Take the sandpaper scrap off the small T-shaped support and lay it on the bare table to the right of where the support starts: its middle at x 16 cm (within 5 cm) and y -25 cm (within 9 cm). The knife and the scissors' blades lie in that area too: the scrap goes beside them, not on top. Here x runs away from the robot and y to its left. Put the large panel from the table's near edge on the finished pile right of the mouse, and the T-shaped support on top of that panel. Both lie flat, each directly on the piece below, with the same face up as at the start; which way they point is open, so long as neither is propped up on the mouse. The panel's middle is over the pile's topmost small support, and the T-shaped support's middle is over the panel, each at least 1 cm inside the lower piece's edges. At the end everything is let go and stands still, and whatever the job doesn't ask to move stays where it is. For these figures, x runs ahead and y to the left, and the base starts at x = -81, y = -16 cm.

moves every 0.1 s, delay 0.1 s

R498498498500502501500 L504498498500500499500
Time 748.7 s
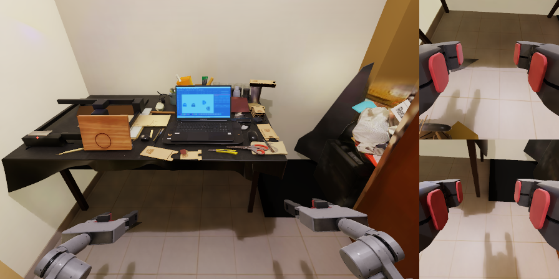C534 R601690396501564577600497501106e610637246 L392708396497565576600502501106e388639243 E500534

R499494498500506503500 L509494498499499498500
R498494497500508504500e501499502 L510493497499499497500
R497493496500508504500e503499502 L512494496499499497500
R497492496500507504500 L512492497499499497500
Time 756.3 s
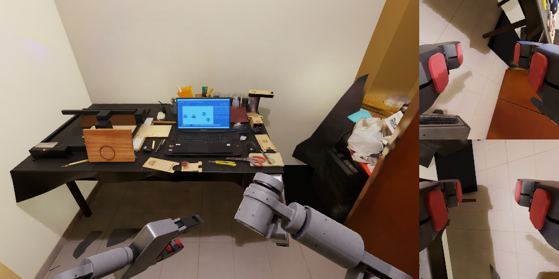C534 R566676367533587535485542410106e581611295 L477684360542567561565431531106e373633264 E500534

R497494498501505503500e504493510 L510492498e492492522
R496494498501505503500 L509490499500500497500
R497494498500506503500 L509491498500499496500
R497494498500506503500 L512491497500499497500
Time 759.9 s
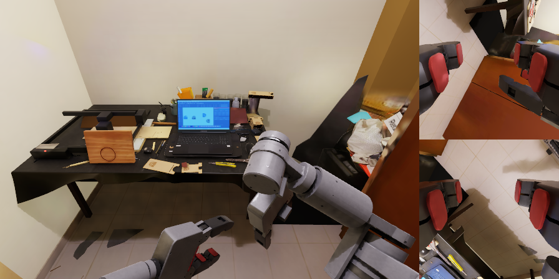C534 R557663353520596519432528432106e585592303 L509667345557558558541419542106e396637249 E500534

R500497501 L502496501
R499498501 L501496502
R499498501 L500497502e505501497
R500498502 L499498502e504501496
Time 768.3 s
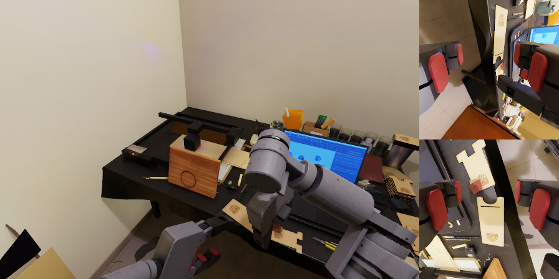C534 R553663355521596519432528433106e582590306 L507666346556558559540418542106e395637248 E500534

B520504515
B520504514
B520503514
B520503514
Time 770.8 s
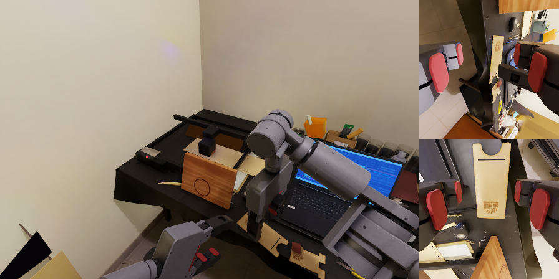C534 R549668360506600505427508432106e583583305 L509667344557558558541418541106e395637247 E500534

R494504507497500503500
R496502505498500502500
R496501504498500502500
R496504504497500502500
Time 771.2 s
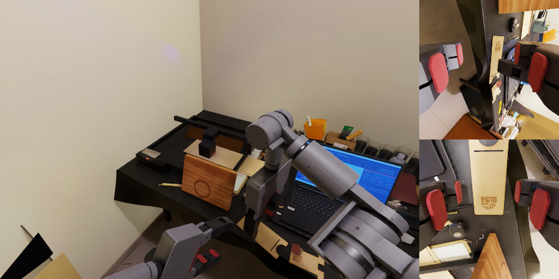C534 R552674364502600502427503432106e582586305 L513671345557558558541418541106e399639248 E500534

R496502504498500502500
R496502504498500502500 L500503500
R496504503498499502500 L499506500
R496501503498499502500 L499505499
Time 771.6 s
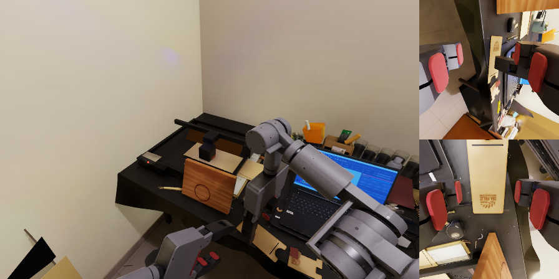C534 R546675365499600500427499432106e577579305 L509669346557558558541419541106e393632246 E500534

R497502503e503481501 L500507500e497484487
R498500503498500501500e504486502 L500505499e499490490
R498502501500500501500 L499506500
L500507500
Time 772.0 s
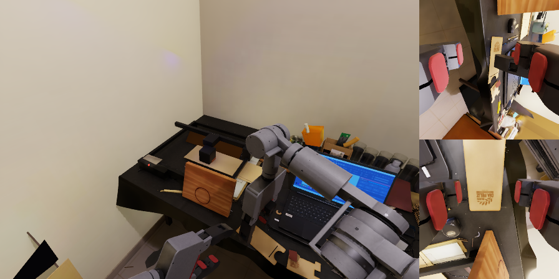C534 R540688366496600499427497432106e573586305 L504681346557558558541419541106e387640244 E500534

L500506500
L500504500
L500503499
hold
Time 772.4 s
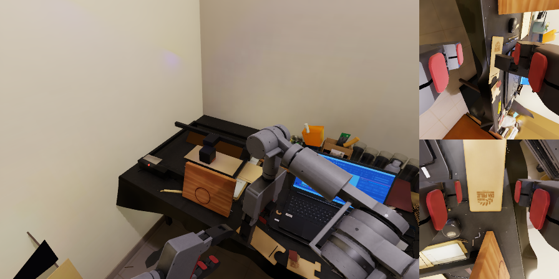C534 R540688365496600499427497432106e573587305 L504682345558558558541418541106e387640244 E500534

hold
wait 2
R500502500
R500505500499500500500
R500506501
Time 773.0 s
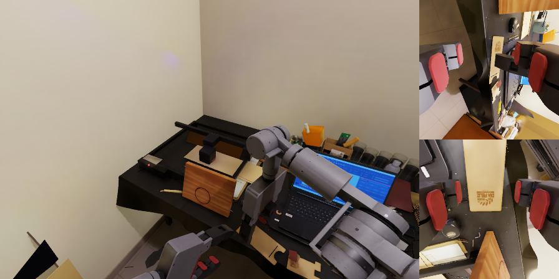C534 R540690365496600499427496432106e573587305 L504683345558558558541418541106e387640244 E500534

R500505500
R500503501
R500503500
R500504500499500500500
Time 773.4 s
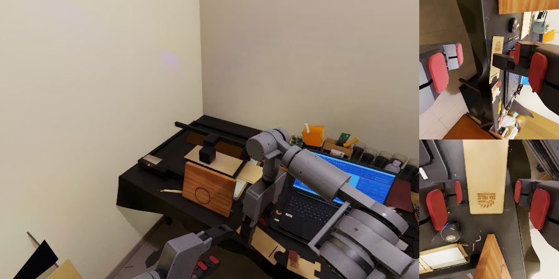C534 R540691366496600498427496432106e572586305 L504683345558558558541418541106e387640244 E500534

R500504500
R500503501
R500503501
R500503500
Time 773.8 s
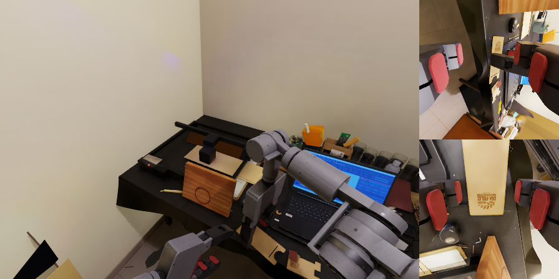C534 R540693366496600498427496432106e572586305 L504683345558558558541418541106e387640244 E500534

R500503500498500500500
R500503501
R499503501
R499502501
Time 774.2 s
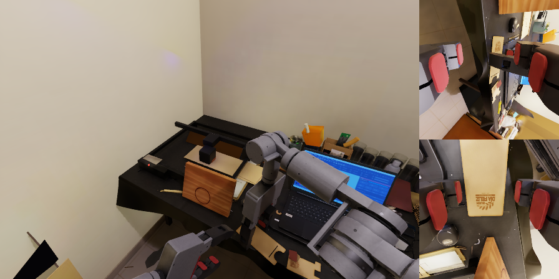C534 R540695366495600498427495432106e572586305 L504683345558558558541418541106e387640244 E500534

R500502501
R500503501
hold
hold
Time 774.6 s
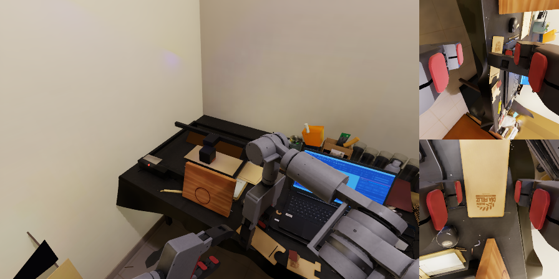C534 R540696366495600498427495432106e572586305 L504683345558558558541418541106e387640244 E500534

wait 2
R498500498500500500500
R495500496
R494500494
R495500494
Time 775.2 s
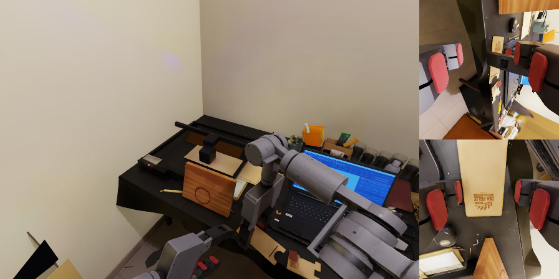C534 R538696364495600498427495432106e572587304 L504683345558558558541418541106e387640244 E500534

R497500495500498500500
R498500497
R498500497500498500500
R498500497500497500500
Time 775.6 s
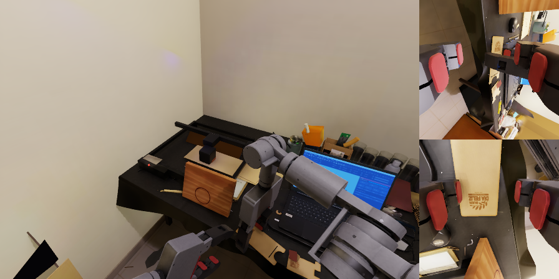C534 R536696363495600498429495430106e572589304 L504683345558558558541418541106e387640244 E500534

R499500497500497500500e504496502
R499500497500497500500e505495503
R498500497499497500500
R498499498
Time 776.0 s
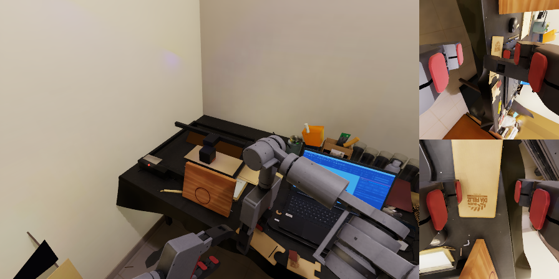C534 R537696362496600497432495427106e574589304 L504683345558558558541418541106e387640244 E500534

R498499498500498500500
R498500497500497500500
R498500497500497500500
R498500497500497500500
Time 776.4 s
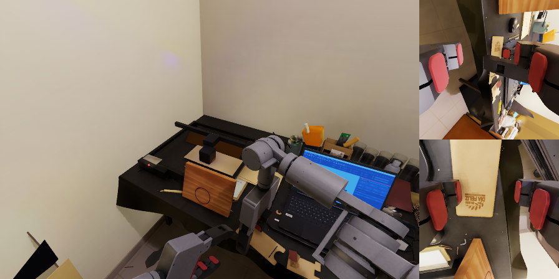C534 R535696361496600497434495425106e573589304 L504683345558558558541418541106e387640244 E500534

R499500497500497500500
R499500497500497500500e507499502
R499500497e507499502
R499500496500498500500
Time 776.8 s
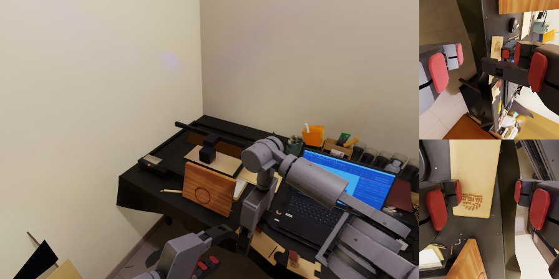C534 R535696360496600497438495422106e574589304 L504683345558558558541418541106e387640244 E500534

R499500497500497500500
R499500497500497500500
R498499497500497500500
R498500497
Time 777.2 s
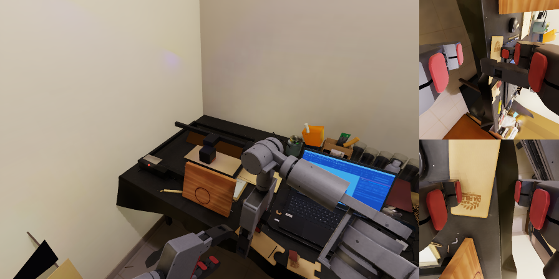C534 R534696359496600497441495419106e575590304 L504683345558558558541418541106e387640244 E500534

R499500497500497500500
R499499497500497500500
R499500497500497500500
R499500497
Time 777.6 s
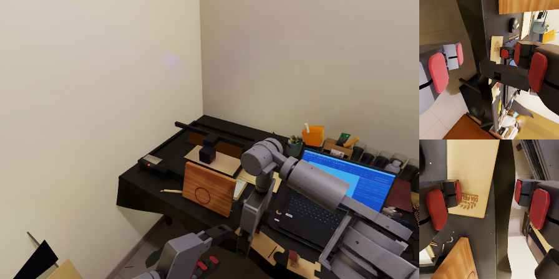C534 R533696358496600497444495417106e576590304 L504683345558558558541418541106e387640244 E500534

R499500497500498500500e504496502
R499500497500497500500e504495503
R500500496499497500500
R499499497499497500500
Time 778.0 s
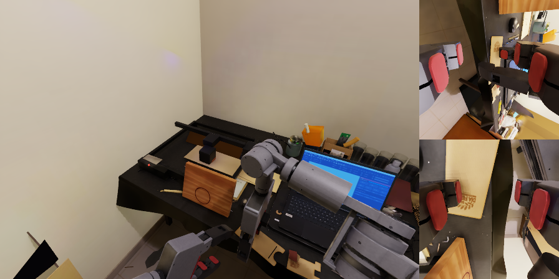C534 R533696356496600497448495415106e577590304 L504683345558558558541418541106e387640244 E500534

R498499497
R499500497500498500500
R499500497500497500500
R500500497500497500500
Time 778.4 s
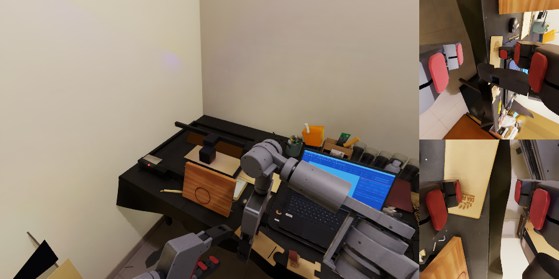C534 R532696355496600497451495413106e577590304 L504683345558558558541418541106e387640244 E500534

hold
hold
hold
hold
